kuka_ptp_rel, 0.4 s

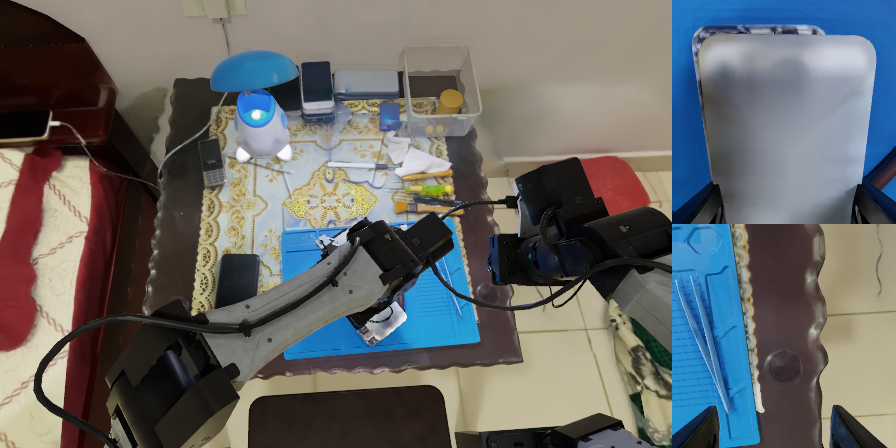R joints 14 76 59 -58 4 18, 266 -258 125, 26 -2 -96, -8 -100 0, 54. L joints -57 126 102 -63 -6 -91, 251 -48 44, 12 1 -99, 55 -83 5, 60. Camera 74 15 731, 41 -3 -91, -6 -100 0

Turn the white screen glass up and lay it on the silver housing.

R: PTP_REL {A1 -0.01, A2 0.08, A3 -0.01, A4 0.04, A5 0.04, A6 -0.02}
R: GRIP(53.2)
L: PTP_REL {A1 -0.07, A2 0.32, A3 0.26, A4 -0.16, A5 -0.18, A6 -0.02}
L: GRIP(54.0)
